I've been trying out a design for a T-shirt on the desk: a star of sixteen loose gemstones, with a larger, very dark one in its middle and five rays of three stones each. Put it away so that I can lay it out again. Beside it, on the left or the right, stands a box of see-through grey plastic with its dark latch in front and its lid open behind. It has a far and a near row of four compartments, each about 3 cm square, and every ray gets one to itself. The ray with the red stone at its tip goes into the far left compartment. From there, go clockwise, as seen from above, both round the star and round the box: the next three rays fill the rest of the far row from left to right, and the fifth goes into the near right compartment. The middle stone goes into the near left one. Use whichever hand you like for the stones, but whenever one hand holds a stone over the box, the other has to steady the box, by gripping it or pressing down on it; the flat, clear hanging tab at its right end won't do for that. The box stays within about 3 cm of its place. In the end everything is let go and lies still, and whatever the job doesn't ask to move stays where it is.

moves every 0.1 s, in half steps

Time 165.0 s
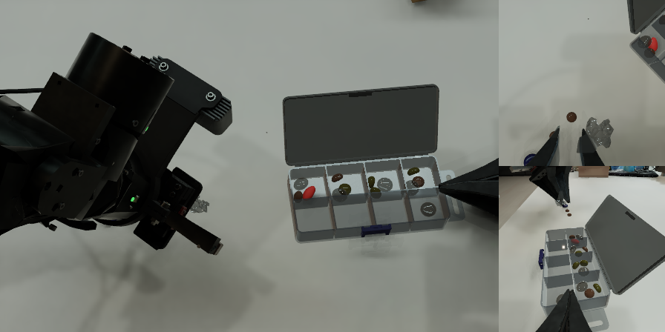C560 R542665341402520508508500600000 L481664338528589536579500438018

R506526492496498487500 L507532510
R505526493496498487500 L507530510
R505526493496498487500 L505522509
R506526492496498487500 L503516506
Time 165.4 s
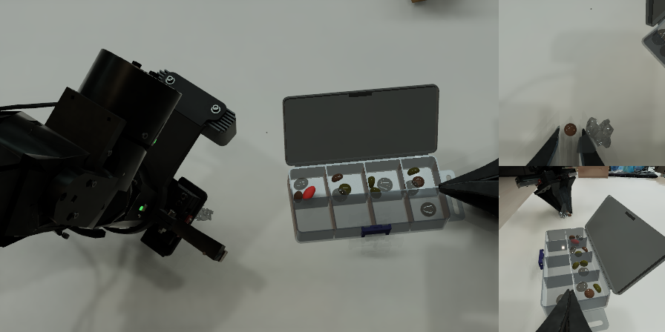C560 R542665341402519508508500600000 L482670339528589536579500439018

R506526492496498487500 L503508503
R505526493497496484500 L501506501
R505526493497496484500 L500504500500502500489
R506526492496498487500 L499504499499502501489
